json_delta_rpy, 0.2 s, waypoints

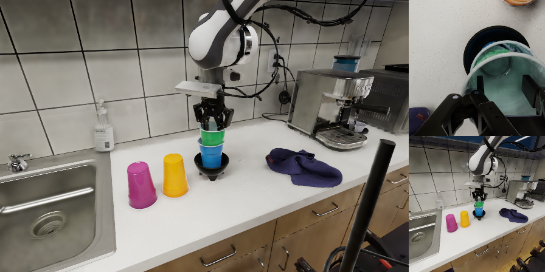R 609 81 158, -4 1 -100, 87 49 -3, 49. Camera 46 371 451, 82 -38 -43, -42 -91 -1

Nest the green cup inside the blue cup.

{"arm": {"position": {"x": 2.6, "y": 4.3, "z": -25.3}, "rotation": {"roll": 0.0, "pitch": -1.3, "yaw": -0.9}}}
